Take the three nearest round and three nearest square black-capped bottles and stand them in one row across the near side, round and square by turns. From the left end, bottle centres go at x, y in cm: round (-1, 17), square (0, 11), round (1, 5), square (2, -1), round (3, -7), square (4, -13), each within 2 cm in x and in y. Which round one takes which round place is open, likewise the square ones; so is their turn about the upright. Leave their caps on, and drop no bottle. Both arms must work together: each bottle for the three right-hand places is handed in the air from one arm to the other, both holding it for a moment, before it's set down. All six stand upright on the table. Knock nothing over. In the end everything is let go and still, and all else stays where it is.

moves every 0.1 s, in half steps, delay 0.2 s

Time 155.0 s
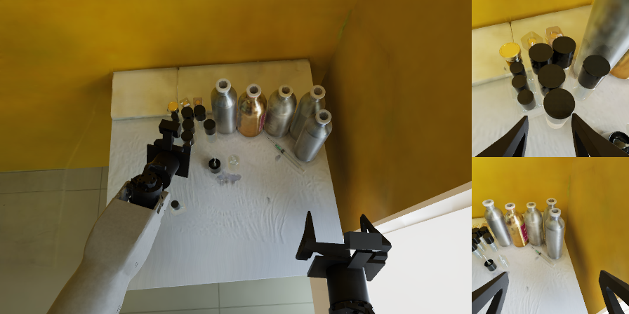C569 R548645279505536593600502494089e533633121 L470700338519559578597501476042e433640193 E500549

L499510514
L501508514
L505508514
L507504510
L506502506
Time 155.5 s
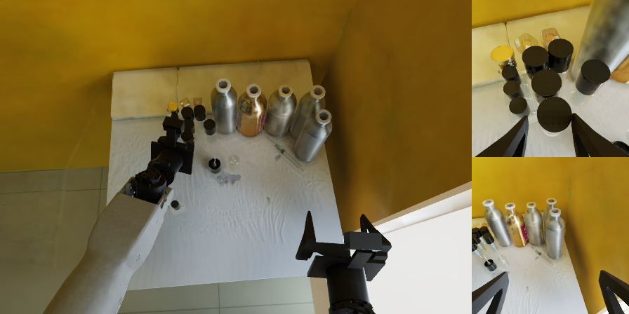C569 R548645279505536593600502494089e533633121 L471702340519559578597501475042e432640196 E500549

L504500502e492500504
L504500500e492500502
L506498500
hold
hold
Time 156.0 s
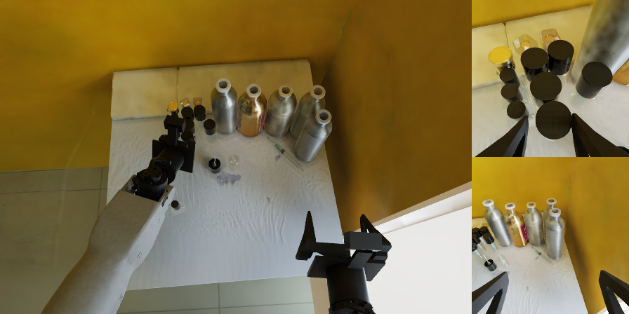C569 R548645279505536593600502494089e533633121 L472702341520559578597501475042e432639198 E500549

L504500500500500500483
L506500500500500500483
L506500500500500500492
L504500500500500500494
L505488484500498500494
